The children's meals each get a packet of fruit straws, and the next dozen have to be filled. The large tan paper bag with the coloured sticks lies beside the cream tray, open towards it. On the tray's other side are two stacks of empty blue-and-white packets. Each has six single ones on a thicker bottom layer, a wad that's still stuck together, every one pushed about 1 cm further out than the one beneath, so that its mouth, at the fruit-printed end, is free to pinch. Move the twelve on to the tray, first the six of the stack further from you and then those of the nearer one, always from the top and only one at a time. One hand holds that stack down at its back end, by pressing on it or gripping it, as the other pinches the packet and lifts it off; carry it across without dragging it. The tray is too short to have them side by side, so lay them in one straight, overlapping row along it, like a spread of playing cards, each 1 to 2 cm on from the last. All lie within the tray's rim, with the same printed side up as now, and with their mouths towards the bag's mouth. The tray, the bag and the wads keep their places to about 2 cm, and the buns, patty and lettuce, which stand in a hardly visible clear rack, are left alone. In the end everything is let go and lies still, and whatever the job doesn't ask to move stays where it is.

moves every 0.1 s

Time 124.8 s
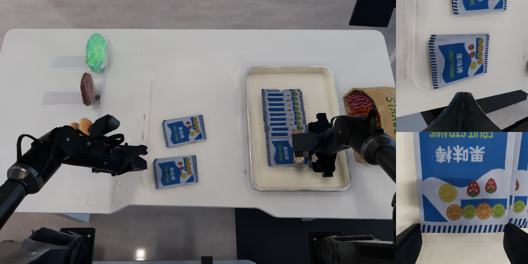C569 R573713317496600509500491600072 L465690304557582507581443513000

R501506495
R501506495
R501505496
R501503497
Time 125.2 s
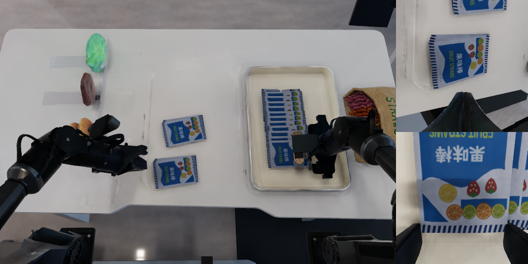C569 R573715316496600507501493600072 L465690304556582507581443513000

hold
hold
hold
hold
R500494500501500500520
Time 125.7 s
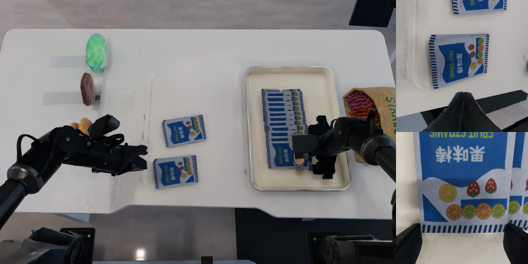C569 R574715315496600507501493600072 L465690304556582507581443513000

R500488500501500500520
R500476500500501500513
R500466500
R500456501
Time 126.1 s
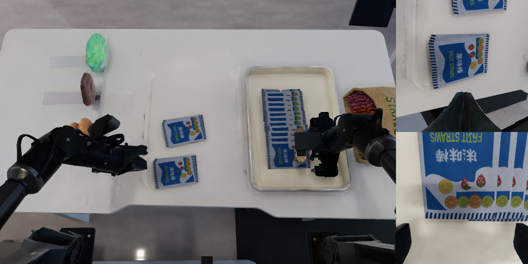C569 R573710316495600508502492600091 L465690304556582507581443513000

R501452500
R501459499
R501468498
R502481498
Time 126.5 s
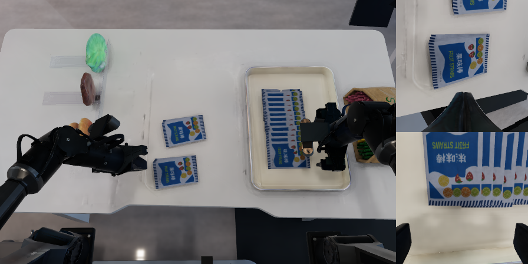C569 R573697316494600508502492600091 L465690304556582507581443513000

R502488499
R502492500
R502493501
R502493501
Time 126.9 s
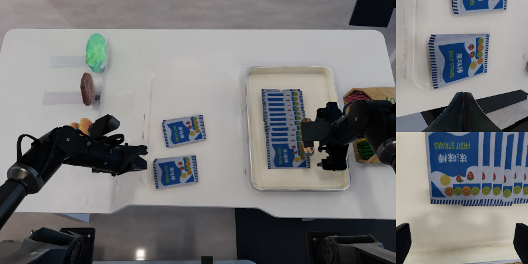C569 R573696316494600507502493600091 L465690304556582507581443513000

R502494501
R501495501
R500497500
hold
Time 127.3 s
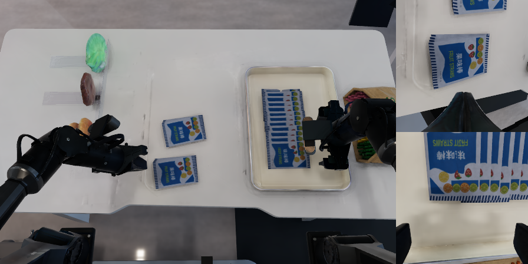C569 R574695316495600508503492600091 L465690304556582507581443513000

hold
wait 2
L500500500500500500540
L500500500500500500540
L500500500500500500540
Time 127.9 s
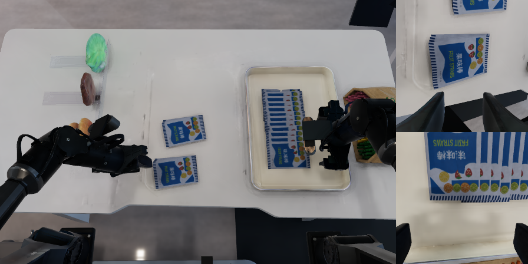C569 R574695316495600508502492600091 L465690304556582507581443513039

L500500500500500500540
L500500500500500500540
L500500501500500500528
L500500500500500500512
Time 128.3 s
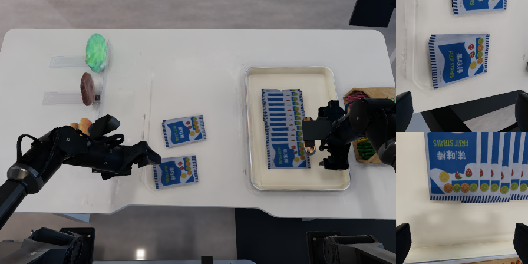C569 R574695316495600508502492600091 L465690304556582507581443513087

hold
hold
hold
hold
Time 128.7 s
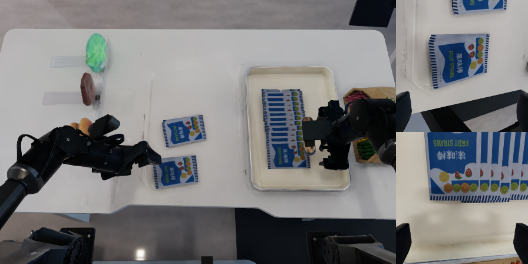C569 R574695316495600508502492600091 L465690304556582507581443513089

hold
hold
hold
hold
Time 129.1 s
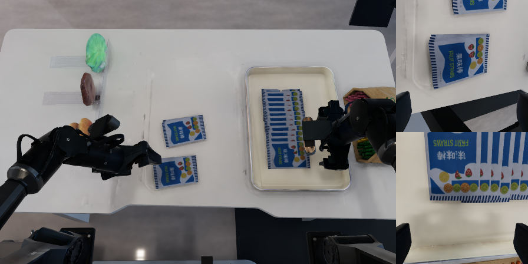C569 R574695316495600508502492600091 L465690304556582507581443513089

hold
hold
hold
hold
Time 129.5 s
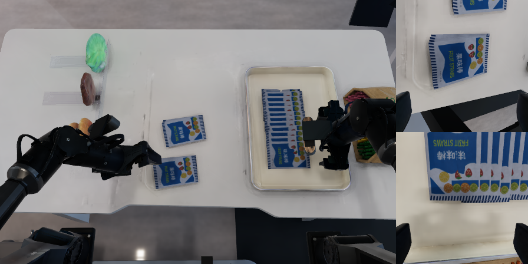C569 R574695316495600508502492600091 L465690304556582507581443513089

done
